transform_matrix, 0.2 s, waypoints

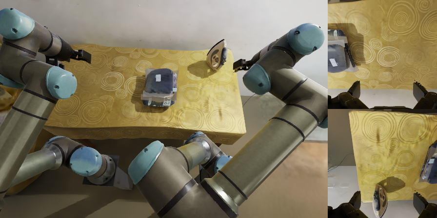R 375 -362 427, 47 2 -88, 0 100 3, 87. L 376 353 443, 49 -2 -87, 2 100 -1, 88. Camera -145 -45 974, 49 3 -87, 6 -100 0
right matrix: -0.882 0.002 0.472 0.375 0.016 1.000 0.024 -0.362 -0.472 0.029 -0.881 0.427; gripper: 0.087
left matrix: -0.871 0.016 0.490 0.376 0.008 1.000 -0.018 0.353 -0.490 -0.011 -0.871 0.443; gripper: 0.088

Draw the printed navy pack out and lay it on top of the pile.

left matrix: -0.877 0.094 0.472 0.384 0.105 0.994 -0.004 0.345 -0.470 0.046 -0.882 0.430
